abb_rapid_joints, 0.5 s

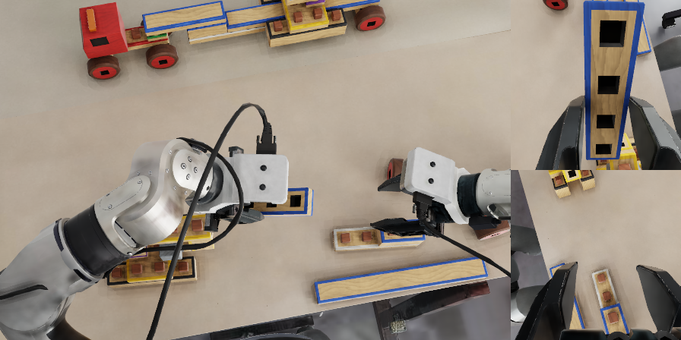R joints -82 -103 78 -7 71 14 63, 256 -164 172, 15 72 -68, 95 -28 -9, 47. L joints -113 52 -70 -3 -56 52 -63, 267 -7 211, -1 -54 -84, -98 17 -10, 31. Camera 70 17 929, 31 -3 -95, -10 -100 0
T_ROB_R: MoveAbsJ [-82.0,-102.7,78.0,-6.6,71.4,13.5,63.5], vmax, fine, tool0;
T_ROB_R: g_MoveTo 46.6;
T_ROB_L: MoveAbsJ [-113.1,51.6,-70.3,-3.5,-55.5,52.0,-62.6], vmax, fine, tool0;
T_ROB_L: g_MoveTo 30.7;

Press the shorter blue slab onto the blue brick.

T_ROB_R: MoveAbsJ [-76.2,-97.2,79.6,-10.4,83.1,-8.9,61.8], vmax, fine, tool0;
T_ROB_R: g_MoveTo 47.3;
T_ROB_L: MoveAbsJ [-90.7,70.0,-56.4,-19.5,-70.3,37.7,-46.1], vmax, fine, tool0;
T_ROB_L: g_MoveTo 0.0;
